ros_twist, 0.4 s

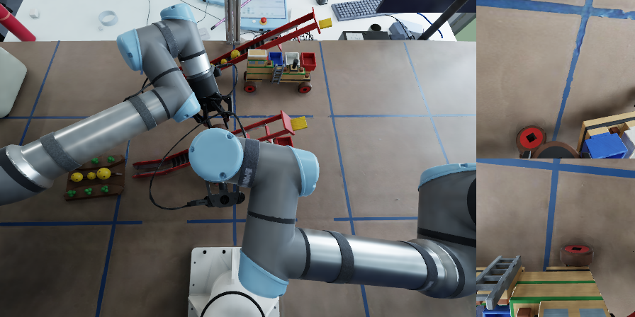R 359 29 141, 26 3 -97, -10 99 0, 64. L 489 42 117, -57 -27 -78, 8 -96 27, 52. Camera 184 -5 699, 32 -2 -95, -3 -100 1

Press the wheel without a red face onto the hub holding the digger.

right_twist: {linear: {x: 0.000, y: 0.000, z: 0.000}, angular: {x: 0.00, y: 0.00, z: 0.00}}
right_gripper: {position: 0.023}
left_twist: {linear: {x: -0.022, y: -0.006, z: -0.005}, angular: {x: -0.01, y: 0.00, z: 0.00}}
left_gripper: {position: 0.011}
